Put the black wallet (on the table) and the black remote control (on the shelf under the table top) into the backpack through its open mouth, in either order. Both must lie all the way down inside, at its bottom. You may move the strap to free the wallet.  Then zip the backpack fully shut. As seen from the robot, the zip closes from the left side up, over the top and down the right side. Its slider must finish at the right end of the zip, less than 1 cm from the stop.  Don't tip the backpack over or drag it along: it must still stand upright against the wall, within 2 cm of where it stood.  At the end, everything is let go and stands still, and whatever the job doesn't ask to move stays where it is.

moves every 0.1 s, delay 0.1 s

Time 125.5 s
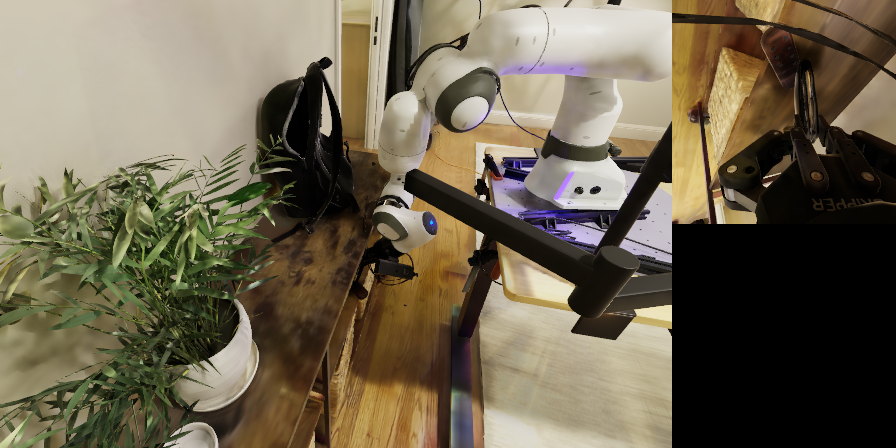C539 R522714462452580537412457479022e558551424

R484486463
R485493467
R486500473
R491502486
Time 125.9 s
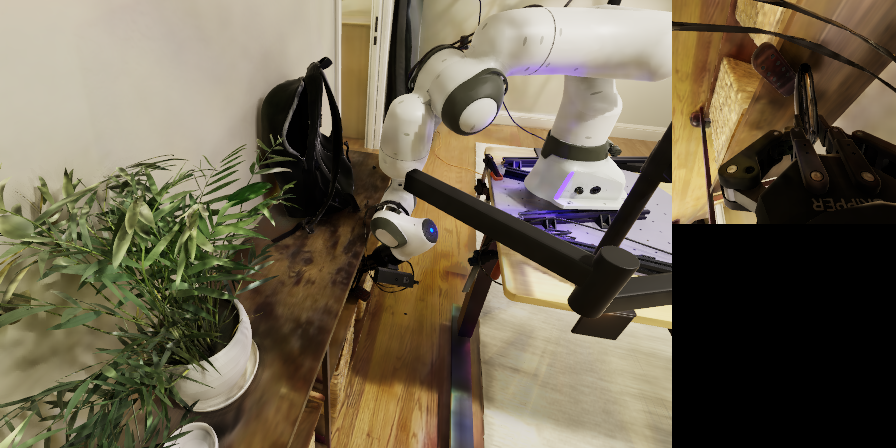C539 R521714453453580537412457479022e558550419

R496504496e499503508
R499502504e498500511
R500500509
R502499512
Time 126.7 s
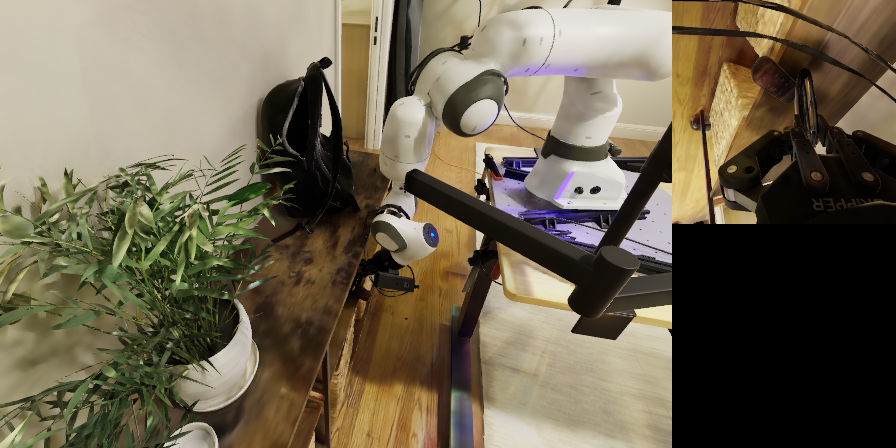C539 R521715451452580536412457479022e559551419

R507498514
R509498514500506502490
R511497513500510502490e497495515
R510497511500509502490e497495514
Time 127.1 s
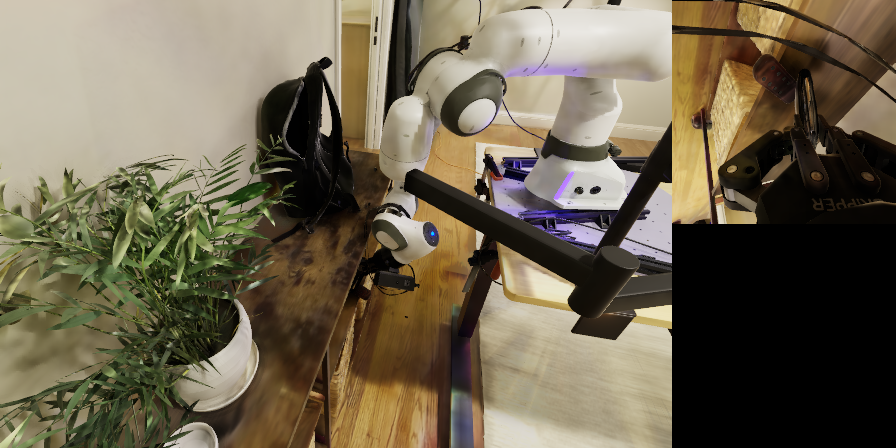C539 R522715453453580537412457481022e558551420

R510497510500507501490
R509497510501504501490
R509497510501503500490
R509497510501503500490
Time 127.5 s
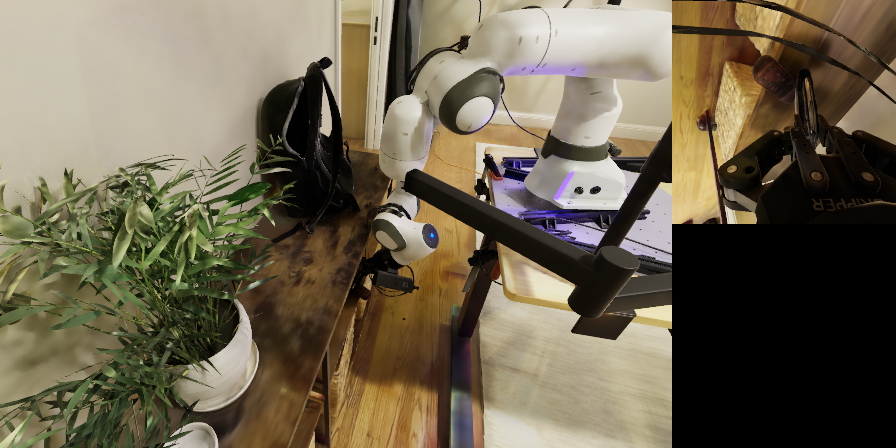C539 R522716453454580539412456485022e558551421

R509497510
R509497510
R509497510
R509497510
R509497510
R509496510
R509496510
R509496510
R505496505500501500490
R501497500
R500497500
R500492500
R500488500
R502481499
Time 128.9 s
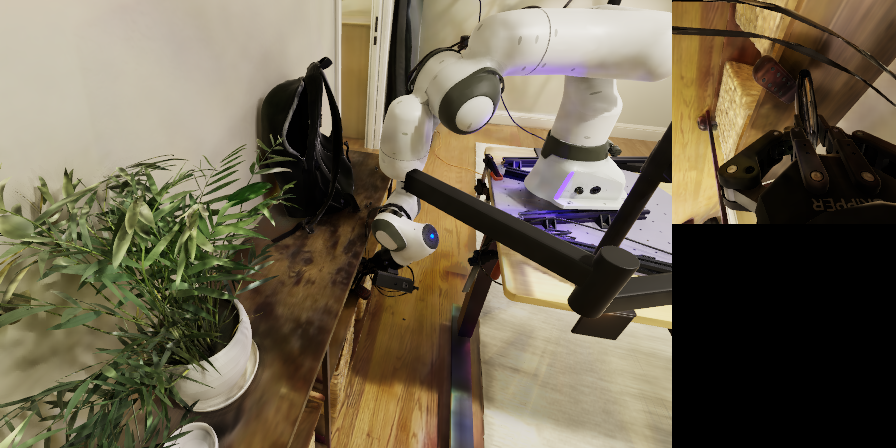C539 R522716453454580539411456485022e558551422

R504474498
R504475498e494471506
R502476499e494473507
R499477501
R496479503
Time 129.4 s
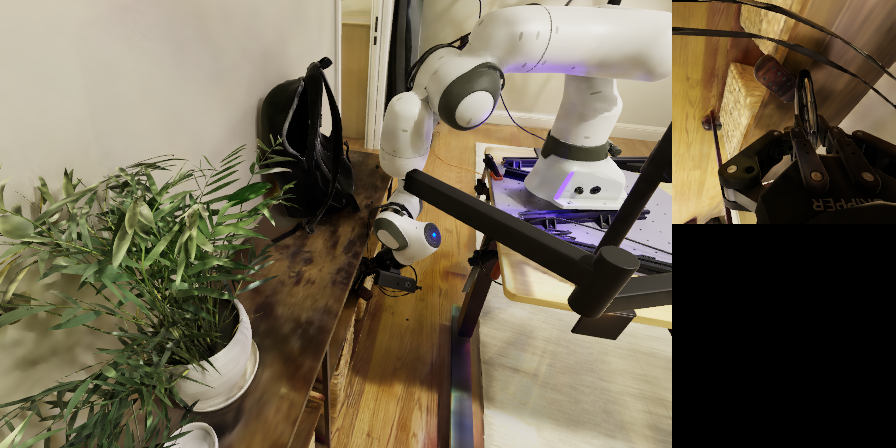C539 R524714451456581538411457486022e558549422

R495479504
R494480504
R494481504
R496485503
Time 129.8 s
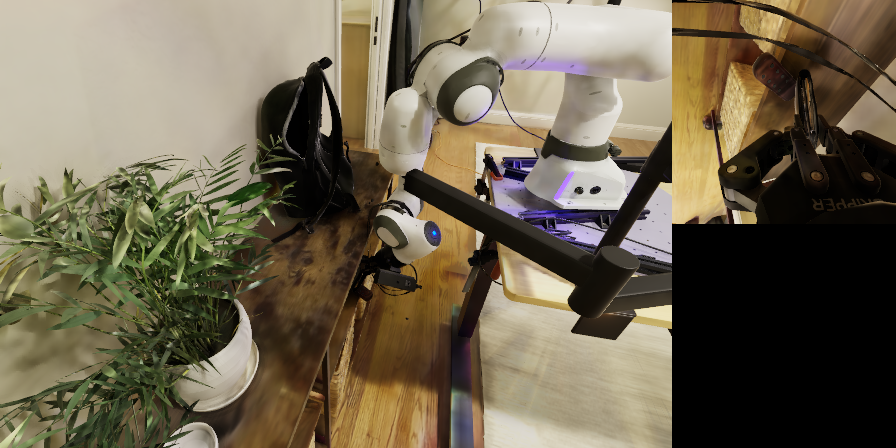C539 R523712452455580539411457487022e557547423

R499490501
R502496500
R502501499
R502503499
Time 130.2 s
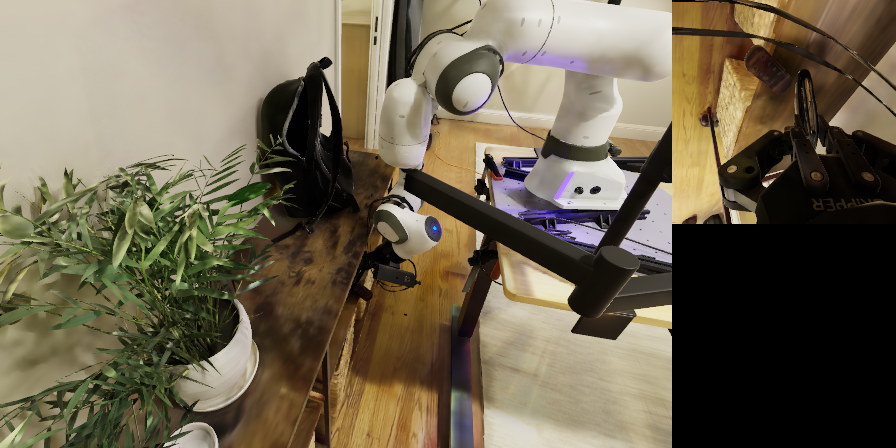C539 R523708452454580539411456486022e556543424

R500504500
R499504500
R498504500
R498503500
R498503500
R499504500
R498503500
R507502505499501501490
R515500510498503502490
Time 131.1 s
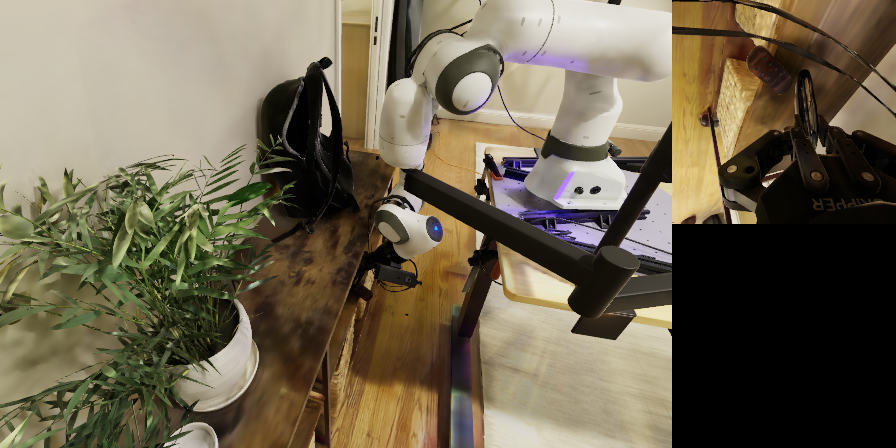C539 R523709452454580539411456486022e556543424

R528498517497507503490
R539496523496510503490
R535494520497509502490
R537496518495511503490
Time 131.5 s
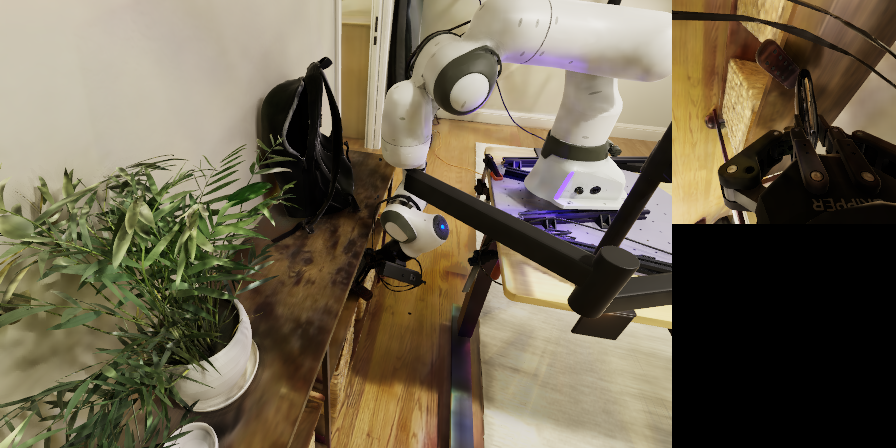C539 R530710456454580539412453492022e556544426

R539497516493513504490
R531496511494511504490
R533500511492514504490
R534504509490517505490
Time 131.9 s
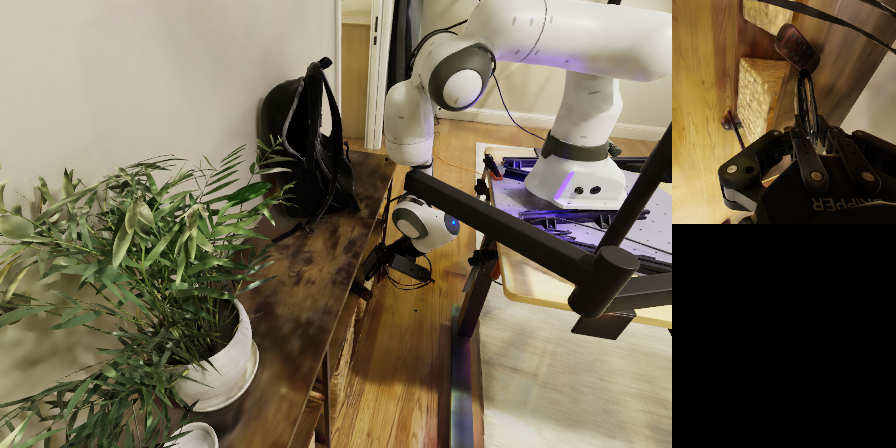C539 R539710461456580540413450504022e556544431

R534508506488520506490e501505521
R534511504488521507490e502508520
R529514501488522507490
R525516498488522508490
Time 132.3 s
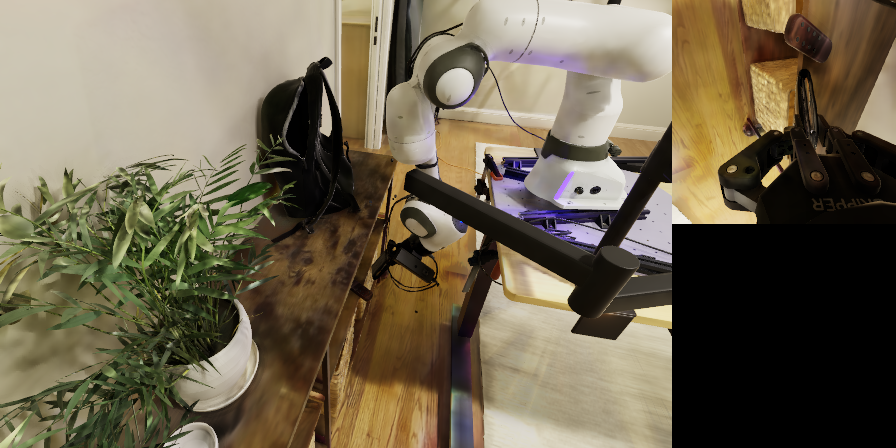C539 R548713464458582539419447526022e557546437

R521521498488522508490
R518525501488522508490
R515530503487522508490e510528519
R513534503487522508490e512531517
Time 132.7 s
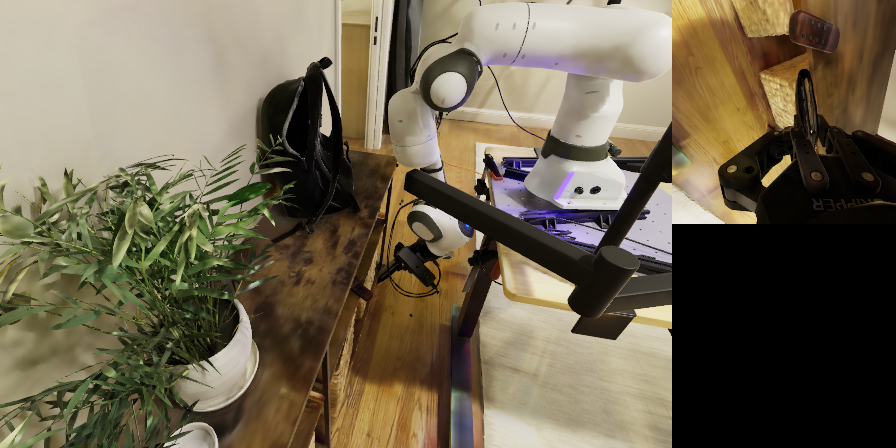C539 R554719463460584537432445549022e558551443

R509535500487521509490
R506536496487521509490
R504527496490515506490
R501523496491514506490e508522500
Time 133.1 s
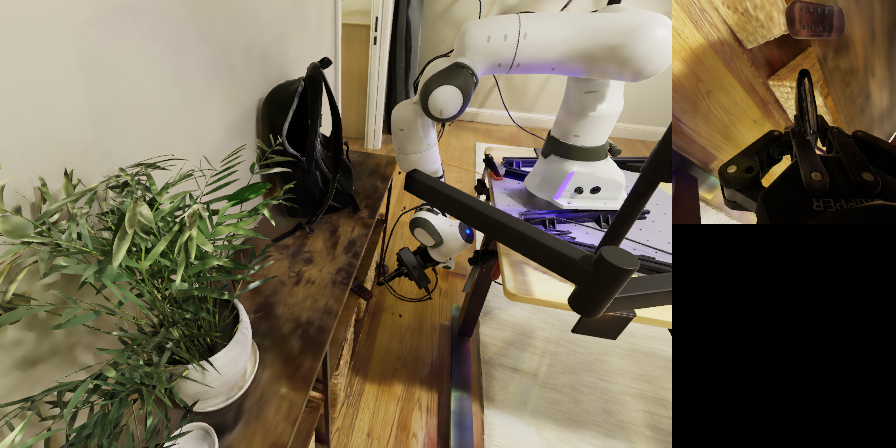C539 R556728462460585535448447568022e561559447

R499520495491513506490e506519494
R497517492491512506490
R496515491492510505490
R497513491493508504490
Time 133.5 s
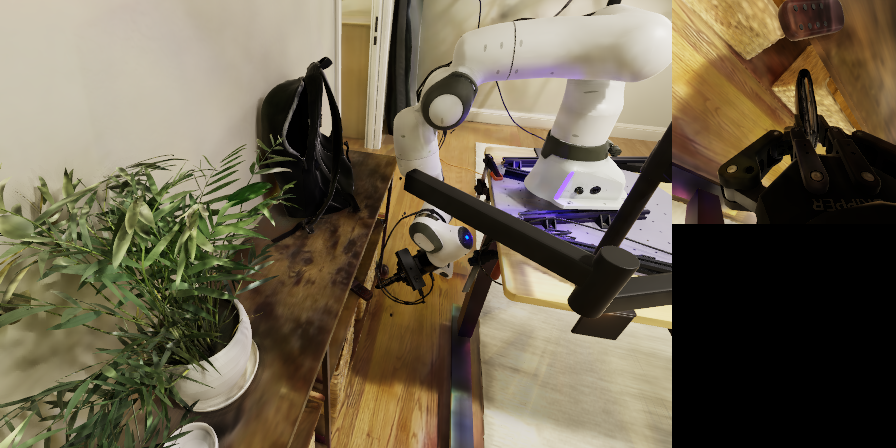C539 R555732461458584534462450578022e564564449

R497511492494507503490e501510483
R497510492494507503490e500509480
R497510492494506503490
R497509492495505502490
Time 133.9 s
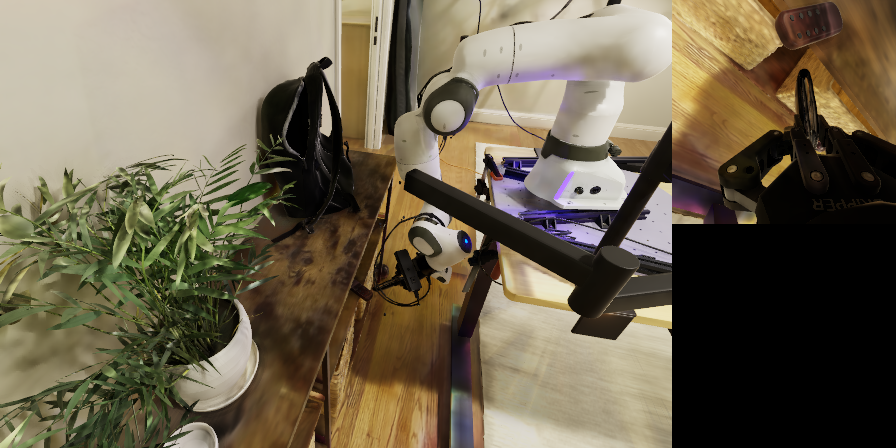C539 R553735459456584532471453583022e565566447

R500508495496504501490
R502506499497502499490e499505482
R504505500e499504483
R504503500
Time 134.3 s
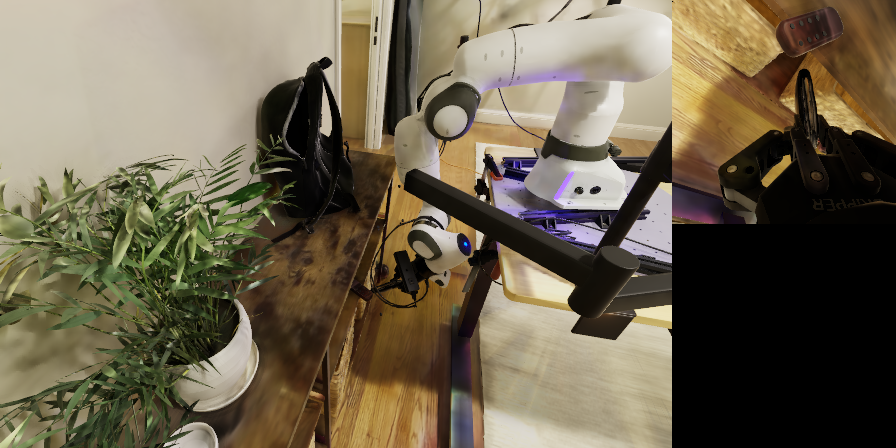C539 R552736458455584531475455586022e565568444

R503502499
R503502499
R503502501
R502501502
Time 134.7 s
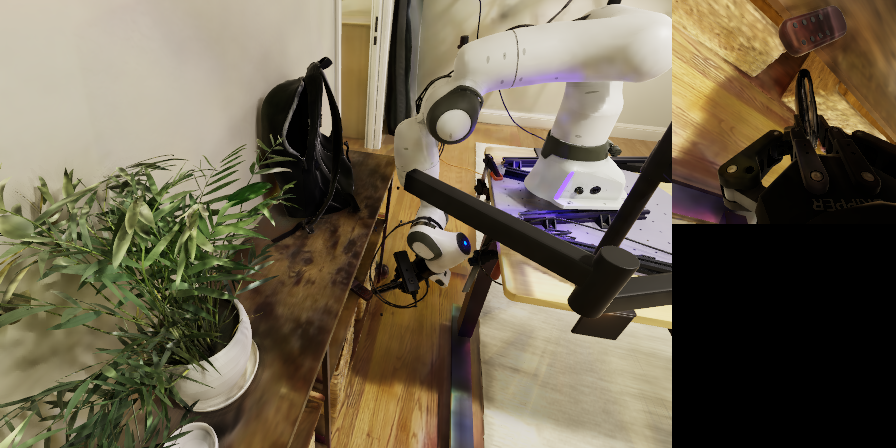C539 R553737457456585530474456586022e564568442

R502501502
R502501501
hold
hold
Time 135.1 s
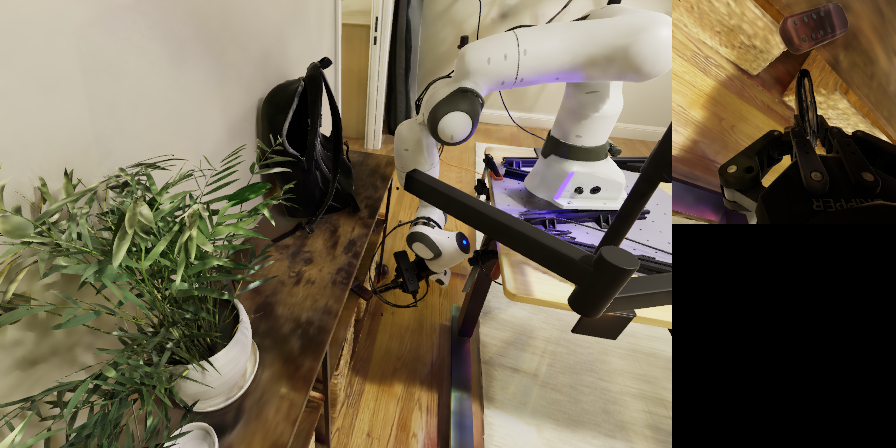C539 R553737458456585530474456586022e564568441

hold
hold
hold
hold
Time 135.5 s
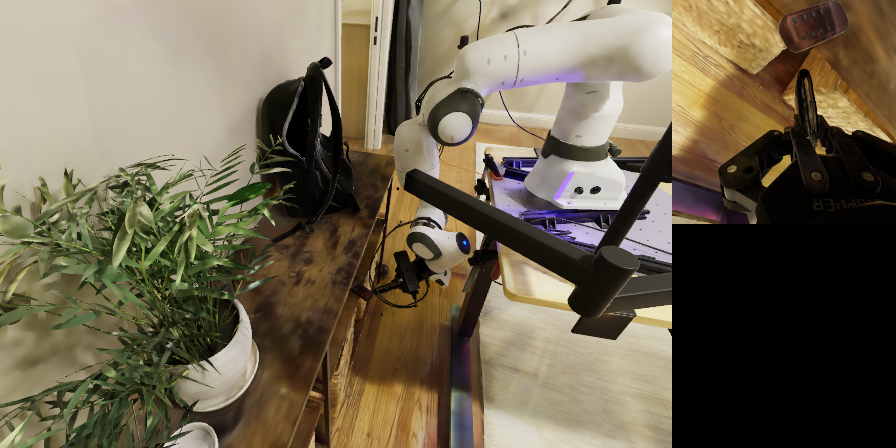C539 R553737458456585530474456586022e564568441

R495499499500500501490
R492499497
R488499495500501502490
R487499494e499500485
R490499494e498500482
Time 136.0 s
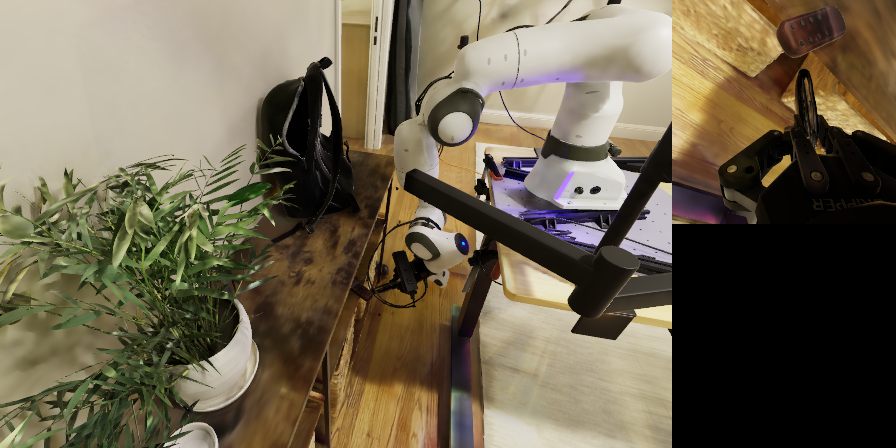C539 R551737457456584531475456586022e564568440

R491499493499500502490
R491499494
R493500497
R493500499498501501490e500501492
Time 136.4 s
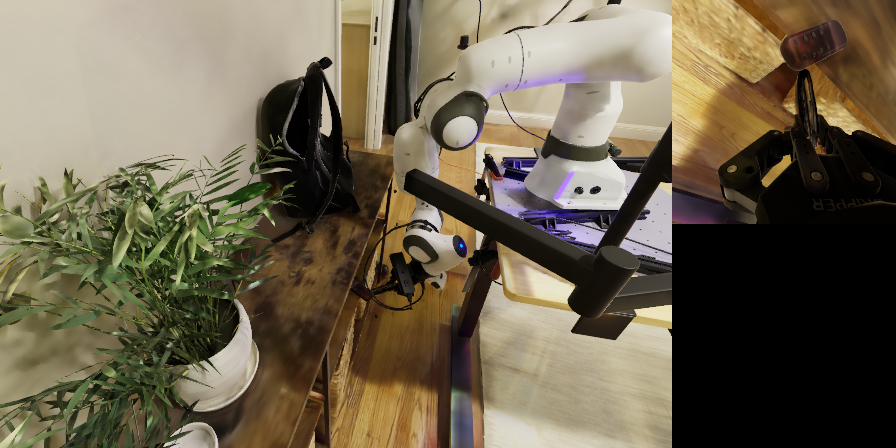C539 R548737455454584530476456586022e564568436

R493500500e500501493
R492500499498501501490
R494500498
R497500499
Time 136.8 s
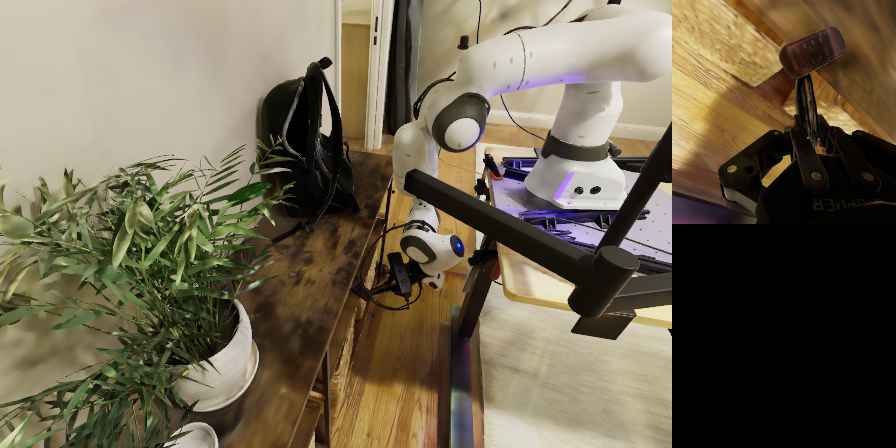C539 R545737454454584529477457587022e564568434

hold
R501500502
R501500502
R501500502
hold
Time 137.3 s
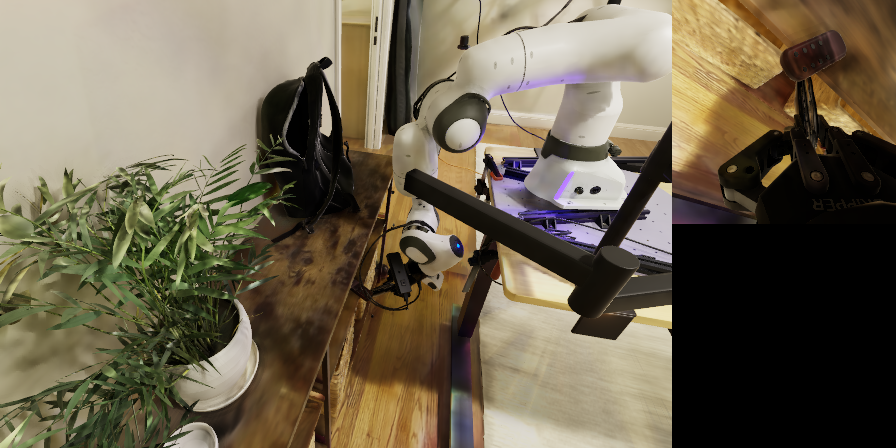C539 R545737454453584529477457587022e564568434

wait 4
R499500498500500501490
R499500497
R499499497501500502490
R499498497502500503490
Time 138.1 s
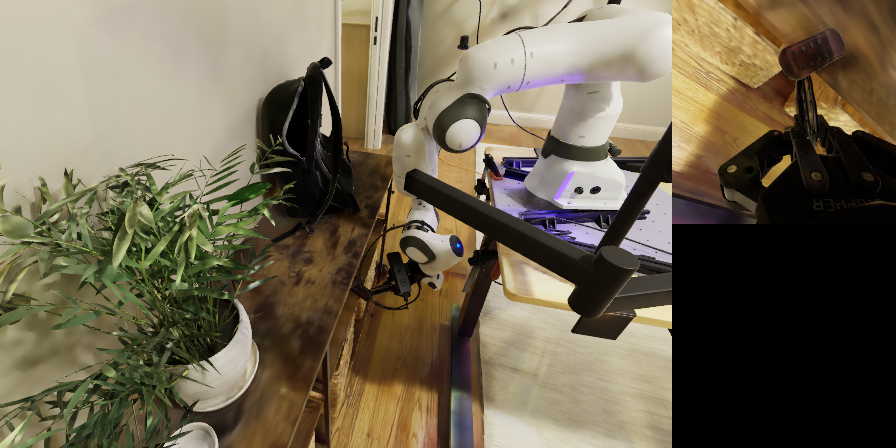C539 R546737454454584529478457588022e564568434

R499497498502500504490
R500496499503500505490
R501495500503500505490
R502494501504501505490
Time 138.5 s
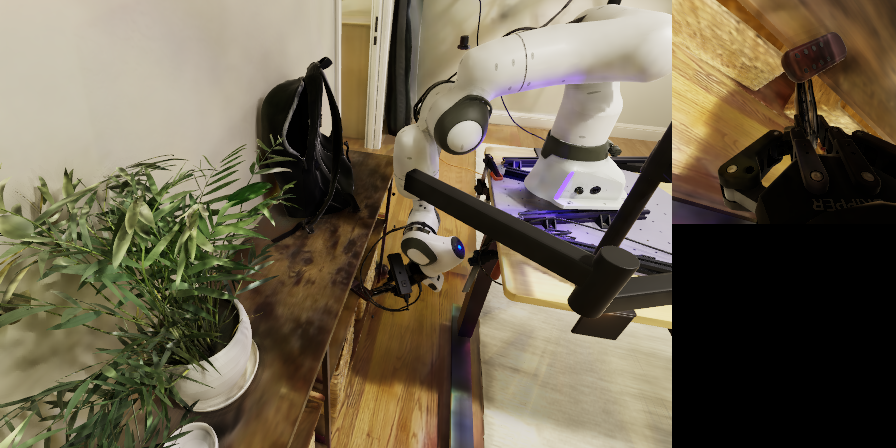C539 R545737453452583529478456587022e564569432

R502493501503501505490
R502493500503501504490
R502494500503501504490
R501494500503501503490
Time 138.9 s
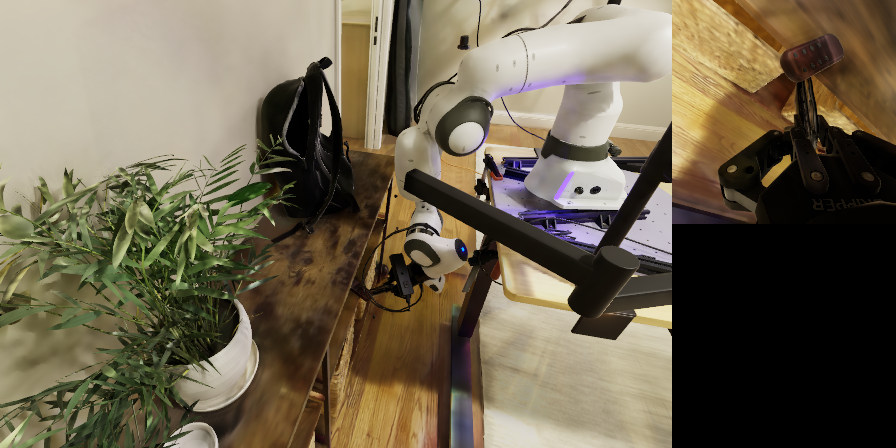C539 R545736453449581530479455586022e564569431

R501495500502501503490e499498495
R501495501502501502490e499498495
R502496501e499498495
R501496501
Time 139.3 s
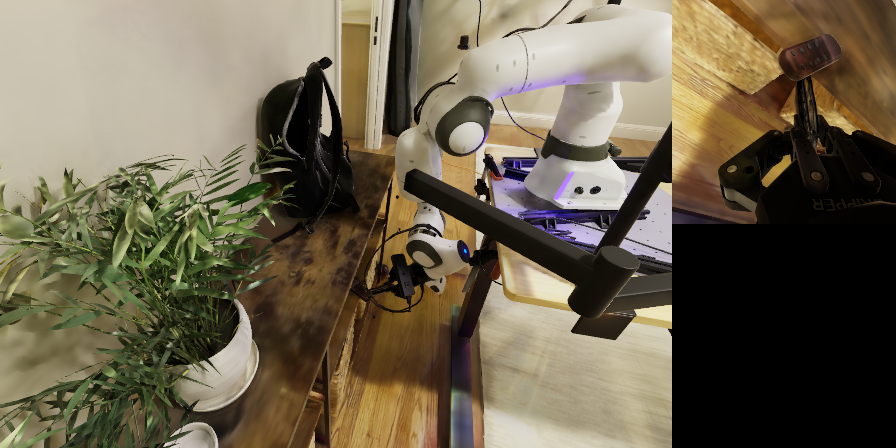C539 R546736453448579532481453586022e564569431

R500497500
R499497500e499498496
R499498500e499498496
R498498500
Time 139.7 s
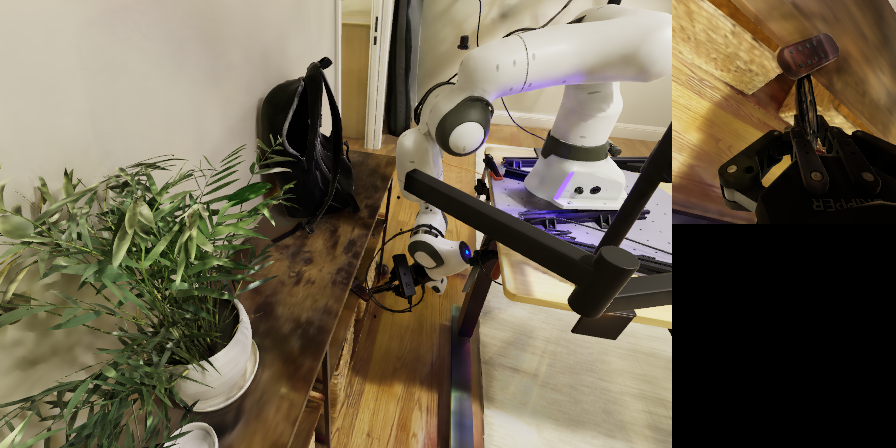C539 R546735453448579532481452586022e564569431

R498498500e499498496
R499498500e499498496
hold
hold
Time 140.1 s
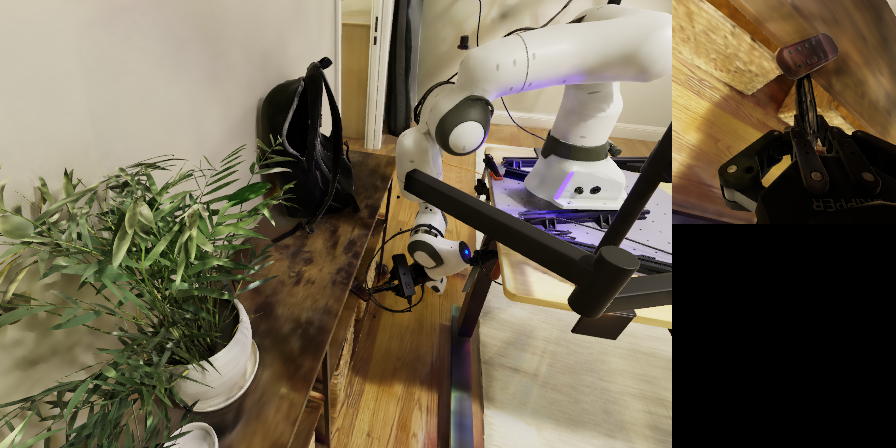C539 R546735453447579532481452586022e564569431

hold
hold
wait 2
R500499500500500501490
R500498500501500501490
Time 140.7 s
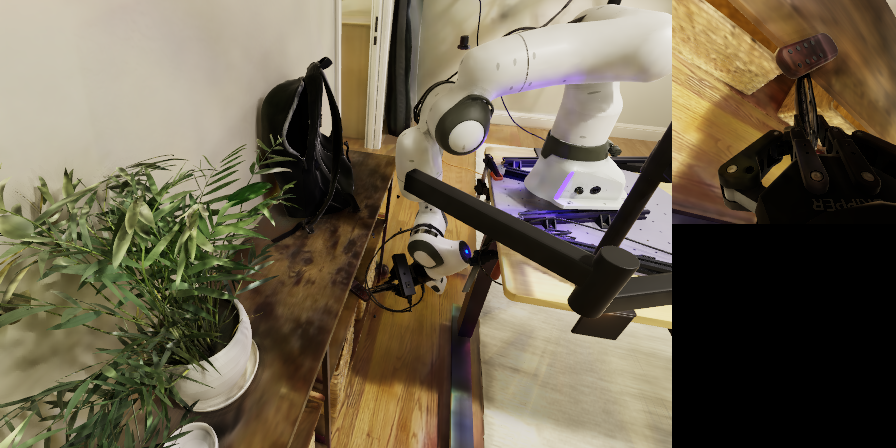C539 R546735453448579532481452586022e564568431

R500497500501500502490
R500496501502500504490
R499495501502500504490
R499495501502500505490e501501489
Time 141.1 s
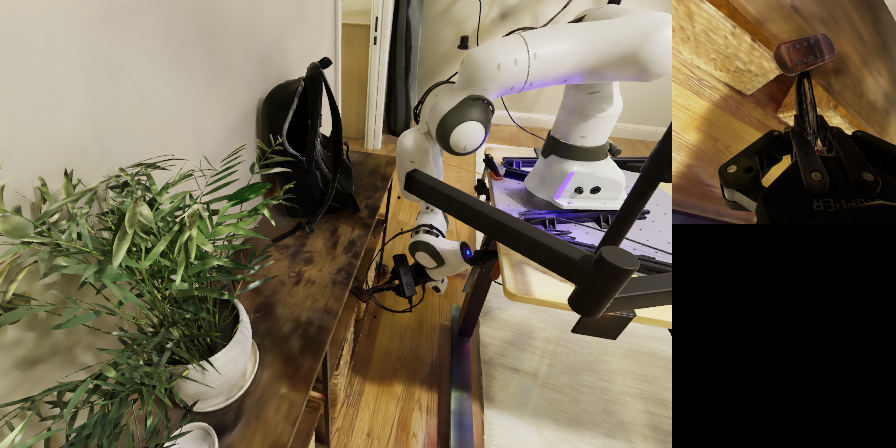C539 R546734453447578533481451585022e564568430

R499495499502500504490e501501488
R498495498502500505490
R497495498501500505490
R497495499501500505490e501501488
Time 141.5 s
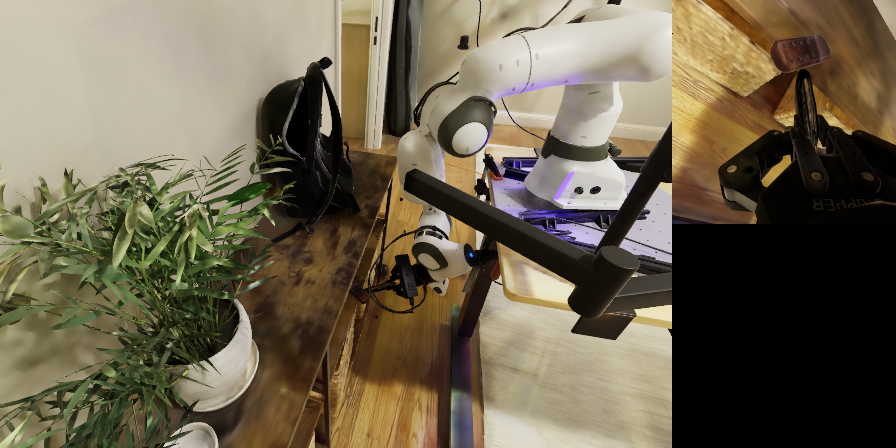C539 R546733453445576535482448584022e564568428

R498495499501501505490e501501488
R497495498501501505490
R498496497500501504490
R498497498499501503490e501501490
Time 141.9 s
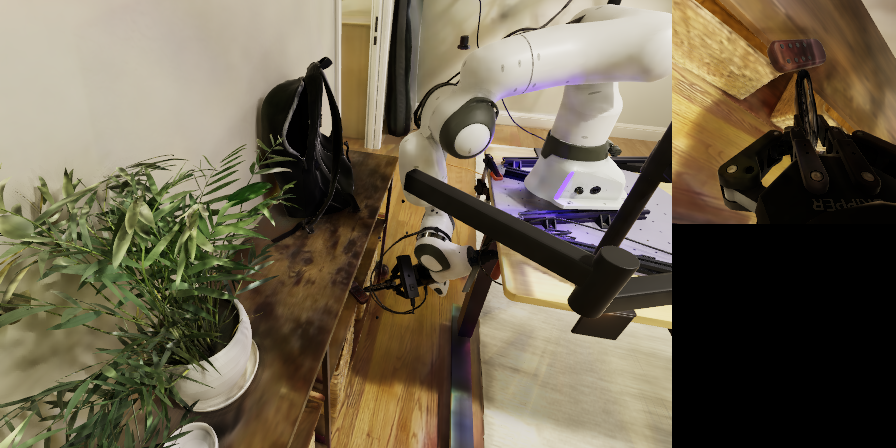C539 R546732453443574536483446583022e564568426

R498498499499501503490e501501492
R498498500
R498499500
R498499501
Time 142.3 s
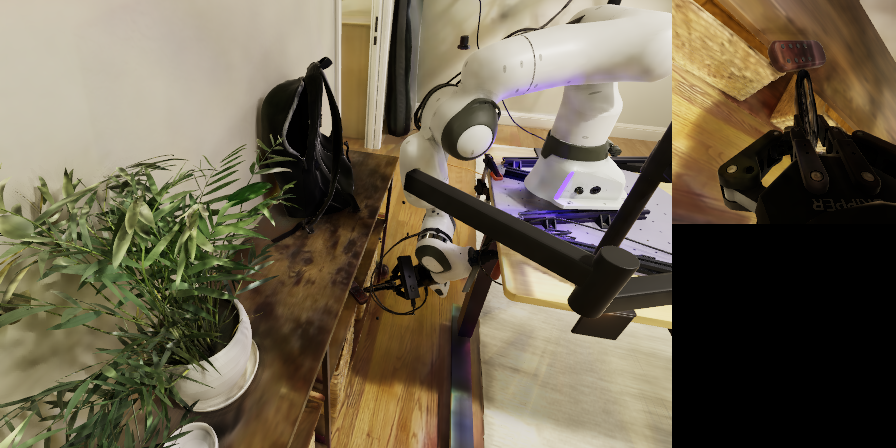C539 R546732452442573536483446583022e564568425

R499499501e501501497
Re501501497
hold
hold
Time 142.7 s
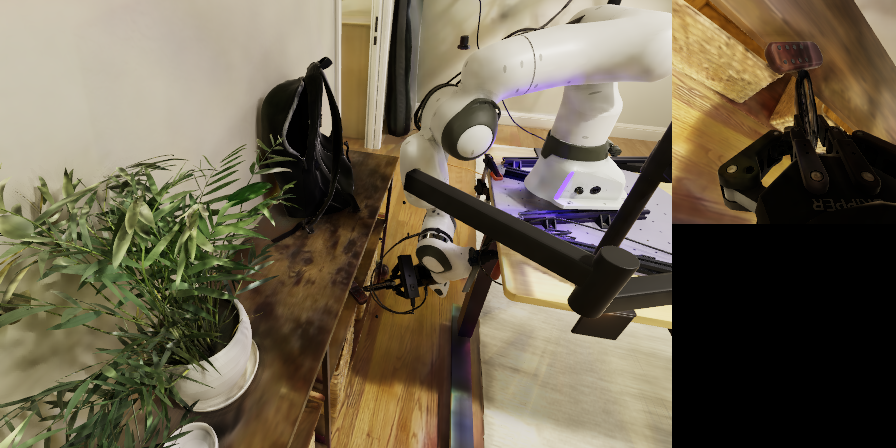C539 R545731452441572536486446583022e564568425

hold
R504501501
R508501503
R515500505501498498490
R520498506501498497490
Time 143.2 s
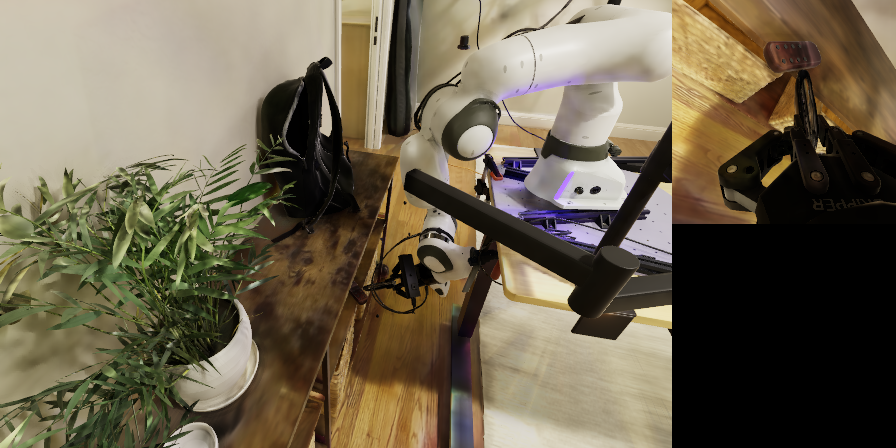C539 R547731453441572537485446583022e564568425

R519488506505494491490
R515478506508489487490e490474485
R508467506511484484490e488464476
R503460505513481483490
